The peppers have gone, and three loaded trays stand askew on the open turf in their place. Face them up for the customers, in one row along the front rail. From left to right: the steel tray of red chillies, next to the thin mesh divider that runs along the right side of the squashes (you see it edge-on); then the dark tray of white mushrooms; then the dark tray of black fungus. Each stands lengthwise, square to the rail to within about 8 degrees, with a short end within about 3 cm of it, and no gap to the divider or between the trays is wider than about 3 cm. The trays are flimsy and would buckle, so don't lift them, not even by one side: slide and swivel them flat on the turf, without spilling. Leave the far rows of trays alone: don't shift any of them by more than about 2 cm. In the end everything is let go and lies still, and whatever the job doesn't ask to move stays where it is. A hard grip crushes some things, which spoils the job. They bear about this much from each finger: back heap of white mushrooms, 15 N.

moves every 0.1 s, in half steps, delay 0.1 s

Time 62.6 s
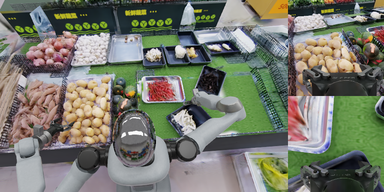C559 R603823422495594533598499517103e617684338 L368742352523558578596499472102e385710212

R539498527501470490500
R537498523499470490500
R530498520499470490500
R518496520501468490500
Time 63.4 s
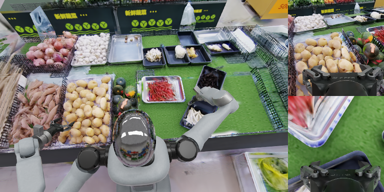C559 R609822428489595528579491561103e609683347 L368742352523558578596499472102e385710212

R494498497501470494500
R493500493501474494500
R493500493500476496500
R491500491499478496500
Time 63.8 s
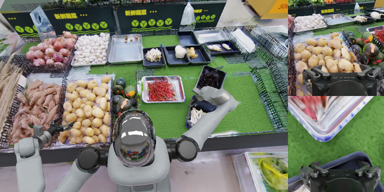C559 R609822426487596526564488576103e607682349 L368742352523558578596499472102e385710212

R493500491499480496500
R493500493500484498500
R495500493500488498500
R495500493500490498500
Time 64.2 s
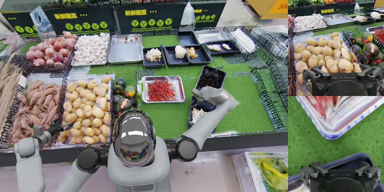C559 R608823424486596524555487583103e607681350 L368742352523558578596499472102e385710212

R497500496500492498500
hold
hold
hold
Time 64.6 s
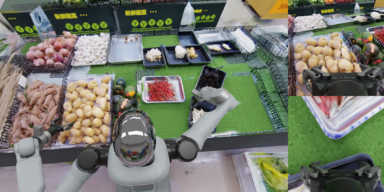C559 R607823423486596523551487585103e607680349 L368742352523558578596499472102e385710212

hold
R498498500500508502500
R499494496500516504500
R499486494497518506500
R499480494497518506500
R501452492500510504500
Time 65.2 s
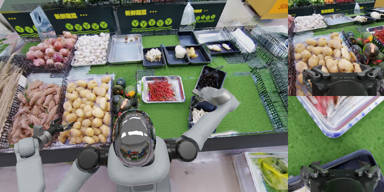C559 R608822422487597523558489581103e608680348 L368742352523558578596499472102e385710212

R504426484
R501408494500496498500
R492402503499492494500
R476430533497490492500
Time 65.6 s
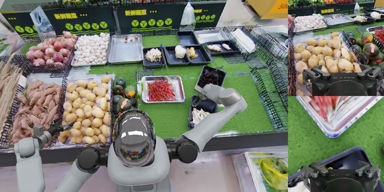C559 R609807420488597522559489580103e611670342 L368742352523558578596499472102e385710212

R463460556497488492500
R463478558497490492500e465502540
R467484558497492492500e463510542
R464490562497490492500
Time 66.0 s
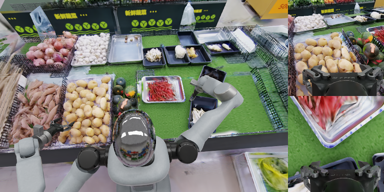C559 R603799429493598518552488584103e604666348 L368742352523558578596499472102e385710212

R467492558499490492500
R469498553497492492500
R474504547495492491500
R474504547499492494500
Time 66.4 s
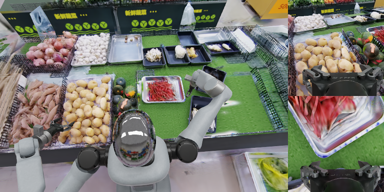C559 R598798438498599516546487588103e596668356 L368742352523558578596499472102e385710212

R484502534499494496500
R487504525499496496500
R487506525499496496500
R488506519498496498500
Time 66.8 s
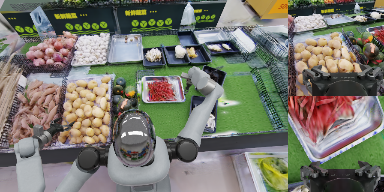C559 R594800446502599514541486590103e588672362 L368742352523558578596499472102e385710212

R490504517498496498500
R490502515
R488502517500498498500
R490504515498496498500
